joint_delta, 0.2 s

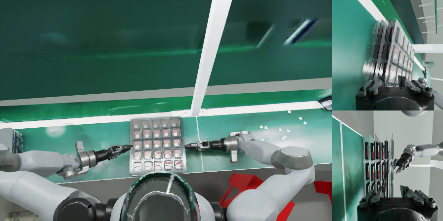R joints -17 46 -84 62 -72 28 76, 327 -91 72, -9 100 0, -1 0 100, 32. L joints 152 19 -42 -106 -142 0 41, 311 182 89, 41 -79 -46, 21 -41 89, 29. Camera 10 -12 1287, 39 2 -92, 4 -100 -1

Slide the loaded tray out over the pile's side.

R500500500500500500500499 L504514502496490490502499
